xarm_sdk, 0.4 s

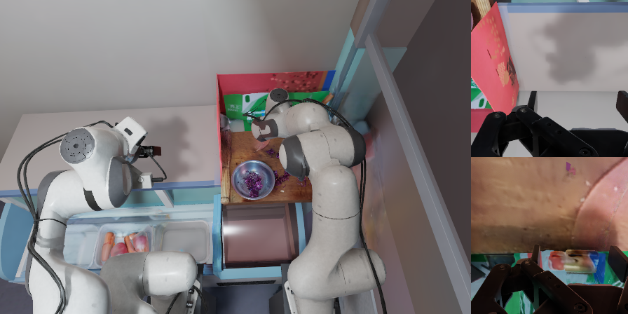R 709 -150 26, 23 -1 -97, -1 100 -1, 78. L 345 314 405, 48 0 -88, -3 100 -2, 87. Camera -102 -1 1136, 51 2 -86, 0 -100 -2
right.set_servo_cartesian([709.1, -150.2, 25.7, -179.1, 13.5, -179.1])
right.set_gripper_position(757)
left.set_servo_cartesian([344.6, 313.7, 405.1, -178.9, 28.8, -177.5])
left.set_gripper_position(844)

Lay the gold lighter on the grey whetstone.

right.set_servo_cartesian([723.8, -147.4, 10.6, -180.0, 15.0, -177.7])
right.set_gripper_position(759)
left.set_gripper_position(845)
